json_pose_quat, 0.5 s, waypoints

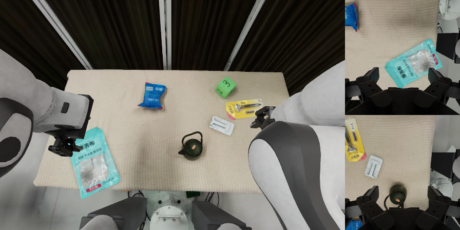R 331 -251 307, -1 -1 -100, -100 -1 1, 85. L 330 249 310, 0 2 -100, -100 1 0, 85. Camera 217 -19 775, 36 2 -93, 6 -100 0
{"right": {"position": [0.331, -0.251, 0.307], "rotation": [0.007, 0.709, -0.705, 0.000], "gripper": 0.085}, "left": {"position": [0.330, 0.249, 0.310], "rotation": [0.008, -0.705, 0.709, 0.009], "gripper": 0.085}}

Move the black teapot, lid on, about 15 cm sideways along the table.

{"right": {"position": [0.389, -0.106, 0.183], "rotation": [0.006, 0.827, -0.563, 0.004]}}
